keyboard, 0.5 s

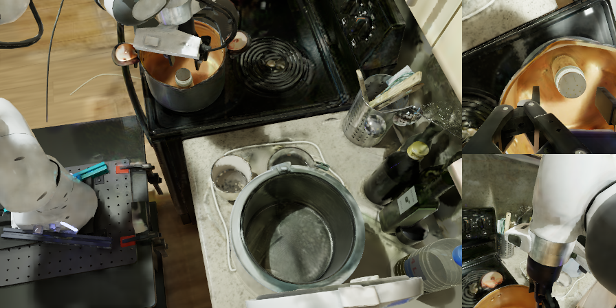R -113 768 622, 3 100 0, -97 3 22, 61. Camera 989, 0 90 44, 100 0 0

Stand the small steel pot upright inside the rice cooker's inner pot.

> d48 f28 s124 e13 l1
